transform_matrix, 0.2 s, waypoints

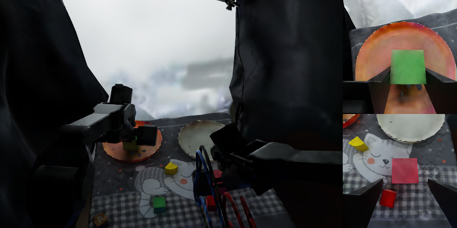R 342 -129 61, 53 2 -85, 3 -100 0, 80. L 567 110 42, 55 -14 -83, -25 -97 0, 43. Camera -69 73 624, 78 -12 -61, -15 -99 0
right matrix: 0.847 0.035 0.531 0.342 0.027 -0.999 0.021 -0.129 0.531 -0.004 -0.847 0.061; gripper: 0.080
left matrix: 0.799 -0.251 0.546 0.567 -0.209 -0.968 -0.139 0.110 0.563 -0.003 -0.826 0.042; gripper: 0.043

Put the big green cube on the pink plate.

right matrix: 0.848 0.038 0.529 0.349 0.030 -0.999 0.023 -0.129 0.530 -0.003 -0.848 0.050; gripper: 0.079
left matrix: 0.800 -0.252 0.545 0.567 -0.210 -0.968 -0.138 0.110 0.562 -0.004 -0.827 0.037; gripper: 0.071
